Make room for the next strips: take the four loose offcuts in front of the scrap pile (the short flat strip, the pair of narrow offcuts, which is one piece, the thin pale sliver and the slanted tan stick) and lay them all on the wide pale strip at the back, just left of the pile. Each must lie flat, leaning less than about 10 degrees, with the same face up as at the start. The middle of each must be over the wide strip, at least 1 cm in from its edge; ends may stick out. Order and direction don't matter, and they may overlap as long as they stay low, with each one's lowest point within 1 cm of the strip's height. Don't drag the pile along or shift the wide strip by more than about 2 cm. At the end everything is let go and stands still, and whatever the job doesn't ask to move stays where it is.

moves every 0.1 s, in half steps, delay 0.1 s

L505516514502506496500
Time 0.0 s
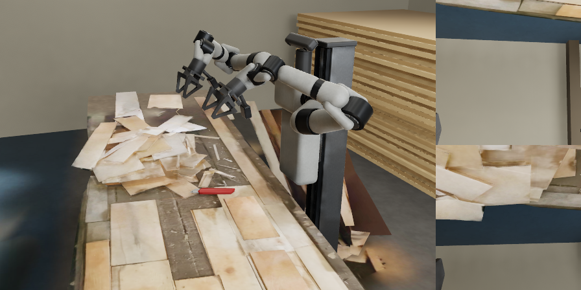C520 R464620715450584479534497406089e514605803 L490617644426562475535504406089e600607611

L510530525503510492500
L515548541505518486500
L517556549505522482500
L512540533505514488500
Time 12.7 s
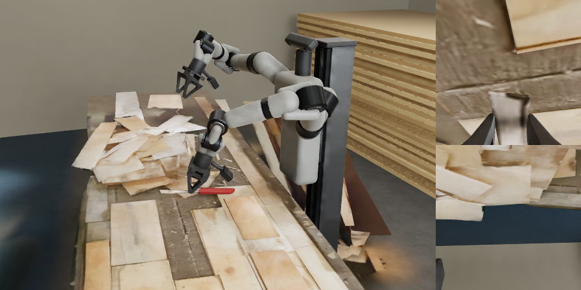C520 R464620715450584479534497406089e514605803 L475679627464593499502499400020e566598615

L455518457498484502490
L447512458500486504490
L455524455500486500490
L465538460500488498490
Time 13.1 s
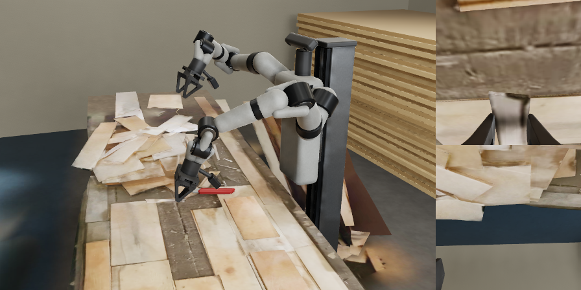C520 R464620715450584479534497406089e514605803 L466682616462592493515499401020e558598619

L466534472500494500490
L470526478500496500490
L479522481500496498490
L488516495
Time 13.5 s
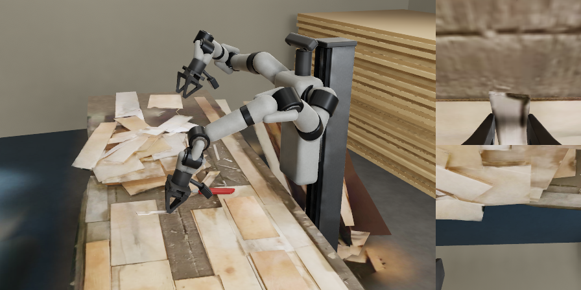C520 R464620715450584479534497406089e514605803 L459687608463592490521498402020e550603622

L490516499
L492518497
L493518492
L496518496
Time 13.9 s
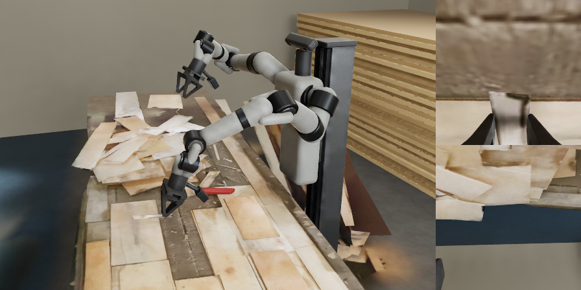C520 R464620715450584479534497406089e514605803 L457689606462592491522499403020e547605624

L496516498
L494514496
L494514496
L498512498
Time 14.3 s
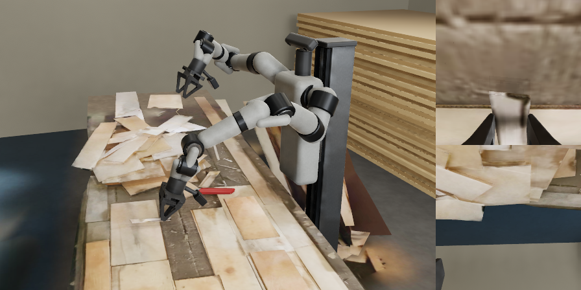C520 R464620715450584479534497406089e514605803 L455691605462592491523499403020e545608625

L500508504
L500504504
hold
hold
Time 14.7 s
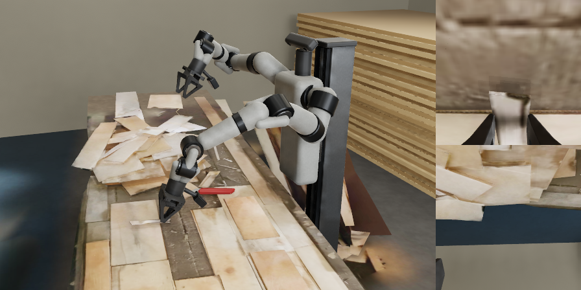C520 R464620715450584479534497406089e514605803 L455692604463592491522499403020e544609626

hold
hold
hold
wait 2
L500500500500500500520
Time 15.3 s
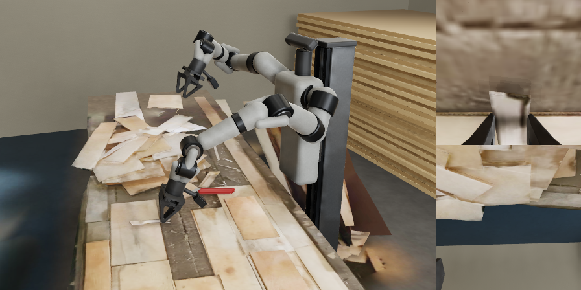C520 R464620715450584479534497406089e514605803 L455692605463592491522499402020e544609626

L500500498500500500520
L500500500500500500515
hold
hold
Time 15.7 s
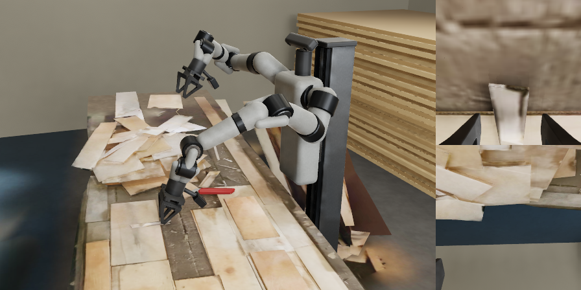C520 R464620715450584479534497406089e514605803 L455692605463592491522499402038e544609626

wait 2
L500488500
L500476500
L507468518
L512464531
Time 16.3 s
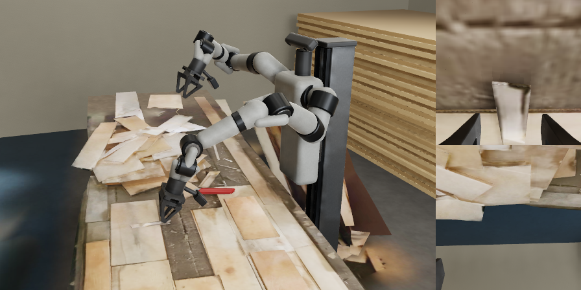C520 R464620715450584479534497406089e514605803 L456691605464593491521498402038e544607626

L517464549506488494500
L521462549507476485500
L520462553507474481500
L520468557509474479500
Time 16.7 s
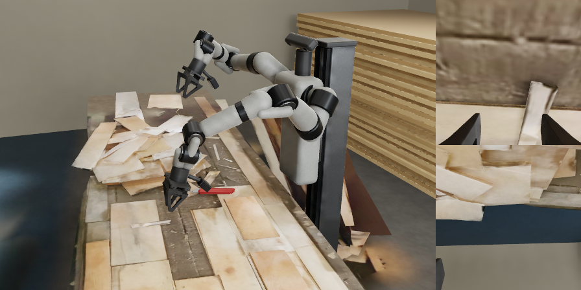C520 R464620715450584479534497406089e514605803 L461685614473596490532499405038e547600625

L522478557508474477506
L524484553508474477506e493488511
L523488549510474477506e498500502
L522488551515472481500
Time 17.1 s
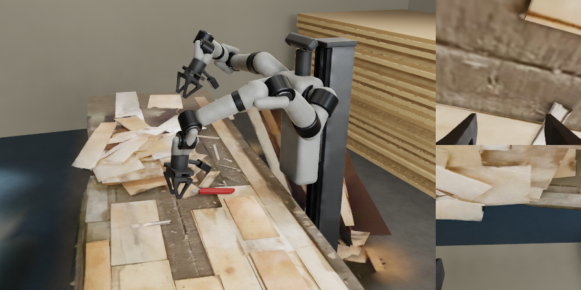C520 R464620715450584479534497406089e514605803 L465680625490599493550499413043e545595628

L521490545515472481505
L521492545515472481500
L519490547515472481505e509510489
L521494547515472481500e517520479
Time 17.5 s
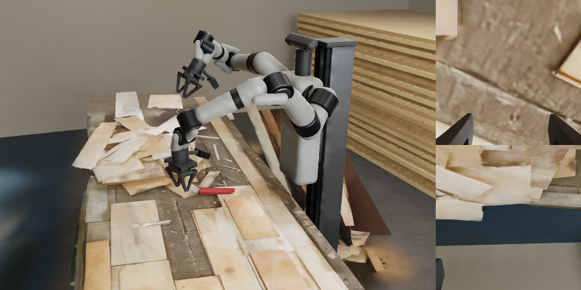C520 R464620715450584479534497406089e514605803 L470678635504600503566500425048e544593629

L521498549521470485505
L525502542519470485500
L523498549519470485505
L523496547519470487500e523508480
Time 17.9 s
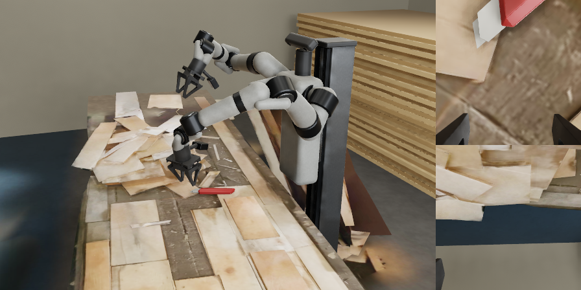C520 R464620715450584479534497406089e514605803 L474678646514597518580500440053e547595627

L523494545521470489500e528512476
L524496553523470490500
L526504554521470491500
L522500559522470493500
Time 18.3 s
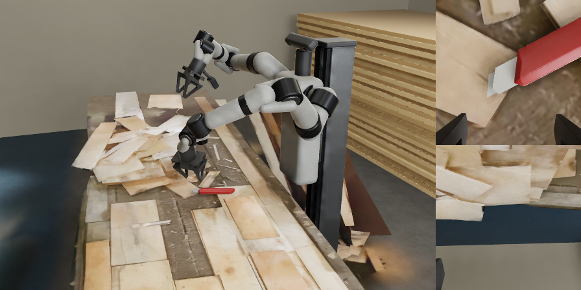C520 R464620715450584479534497406089e514605803 L479679656517593534591499458055e551596624

L510494535514482497500
L506496530510486499500
L506498534508482501500
L515500537508484499500
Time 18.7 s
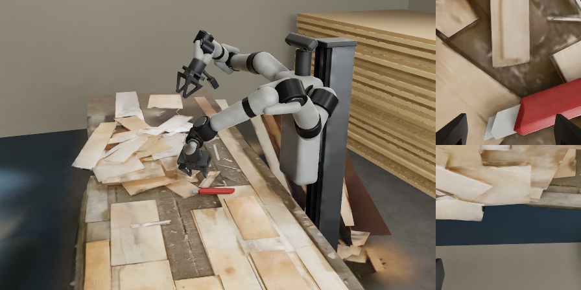C520 R464620715450584479534497406089e514605803 L483680664514588545596499471055e554596622

L508498528506488500500
L503496520504490502500
L503498518502492502500
L503498516502494502500
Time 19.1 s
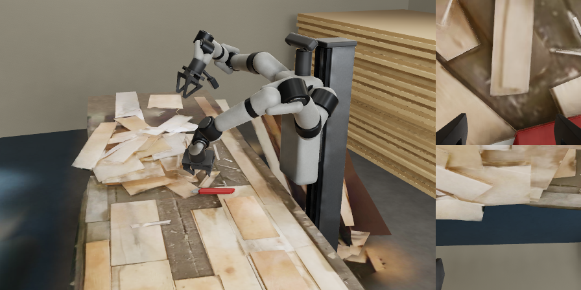C520 R464620715450584479534497406089e514605803 L485681669511587548598499479055e555595621

L501498516502494502500
L503498516500494502500
L503498516500494502500
L501496512
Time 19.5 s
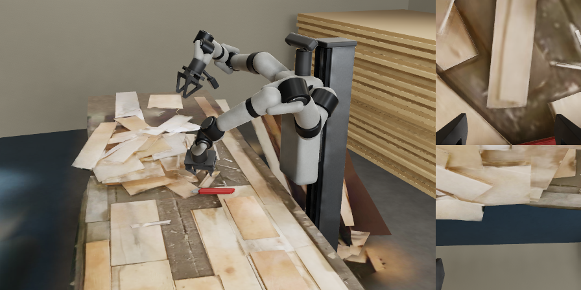C520 R464620715450584479534497406089e514605803 L486682671509587548598499482055e556595621

L498494506
L496494502
L496494502
L496494502
L496494502
L498496502
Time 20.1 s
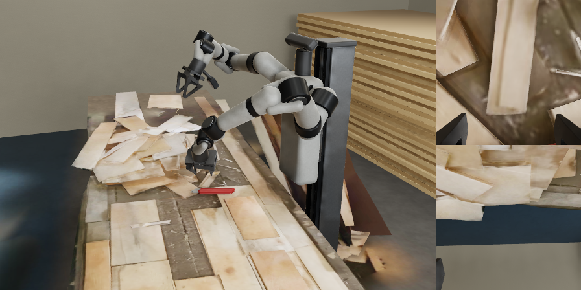C520 R464620715450584479534497406089e514605803 L486682672509587549599500483055e556594621

L498498500
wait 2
L500504504
L503510508500504500500
L503514508500506498500
L505518508500506498500
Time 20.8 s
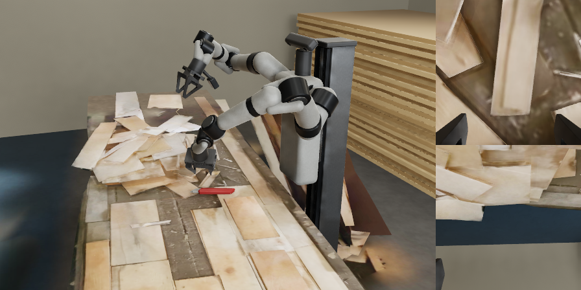C520 R464620715450584479534497406089e514605803 L486682673508587549599501483055e556595621

L503518508500508498500
L503514508500506498500
L504516506498506498500
L504518506498508500500
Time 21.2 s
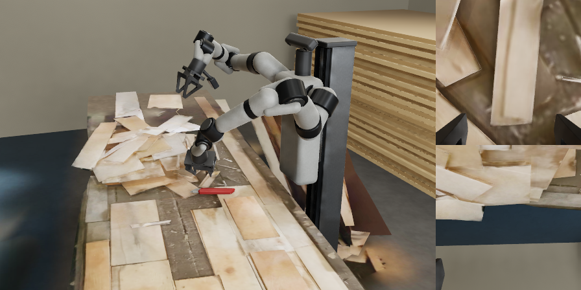C520 R464620715450584479534497406089e514605803 L486684674510586549598500480055e554596622

L505518508500510500500
L505518510500508498500
L505518508498508498500
L504514506498506498500
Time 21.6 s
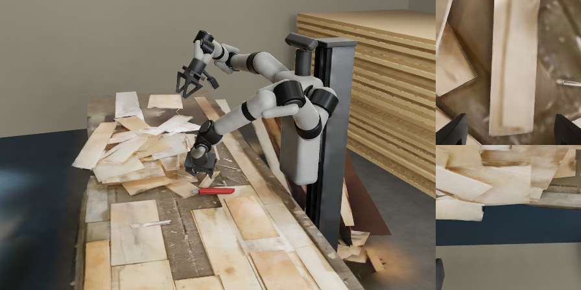C520 R464620715450584479534497406089e514605803 L486686676512586549597500476055e552597622

L504514506
L503516508
L505520508
L503520508
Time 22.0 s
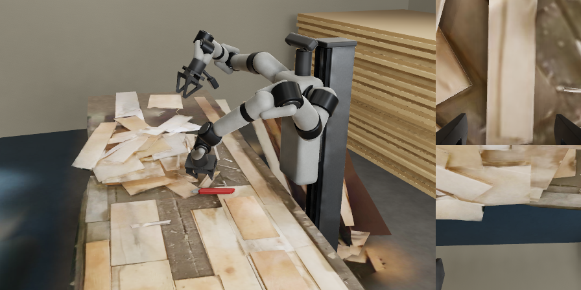C520 R464620715450584479534497406089e514605803 L487688677513586549597499475055e551598623

L503518508
L502514506
L500514500
L500514498
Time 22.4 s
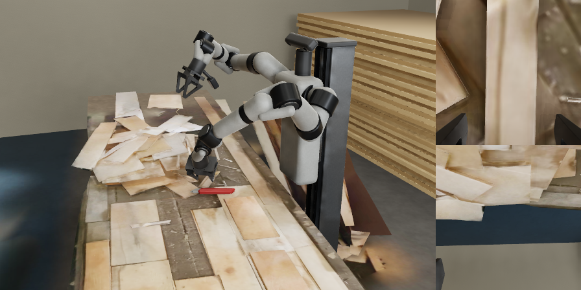C520 R464620715450584479534497406089e514605803 L487690679513586549597500474055e550599624

L500514500
L502514500
L502512498
L500512498
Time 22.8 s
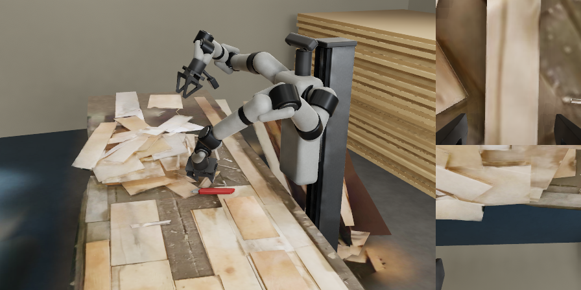C520 R464620715450584479534497406089e514605803 L487692679513586549597500474055e550600624

L500512498
L502512498
L502512498
L502512498
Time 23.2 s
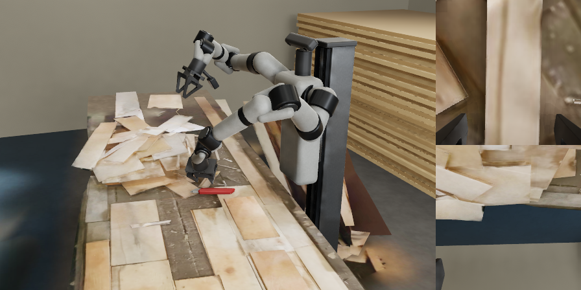C520 R464620715450584479534497406089e514605803 L487692679513586549597500474055e549601624

L502514498
L502514496
L502514496
L502512496
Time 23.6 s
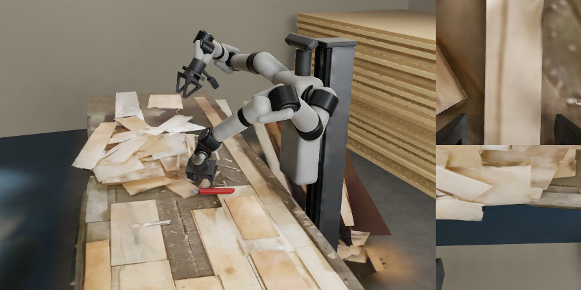C520 R464620715450584479534497406089e514605803 L487694679513586549597500474055e549601624

L502514496
L502514496
L502514498
L504516498
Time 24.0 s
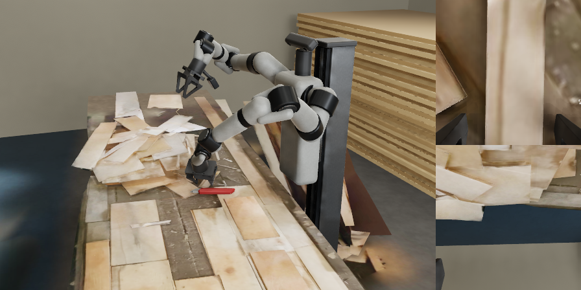C520 R464620715450584479534497406089e514605803 L487694679513586549597500474055e549602624

L504516498
L500500500500500500500
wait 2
L502504500
L502508500500500500492
L500508500500500500492
L502508498500500500485
L502506500500500498485
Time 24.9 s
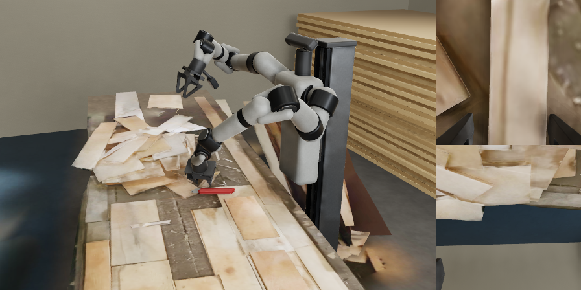C520 R464620715450584479534497406089e514605803 L486694679512586549597501475045e549601624

L504494496492500501485
L505482492486500503485
L507484491488502503492
L503488492494502502492
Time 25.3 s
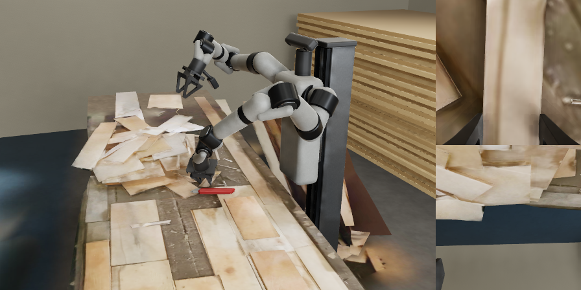C520 R464620715450584479534497406089e514605803 L488693679512589545597499474035e549599624

L503480492498500502492
L504468496
L498474494
L498488498
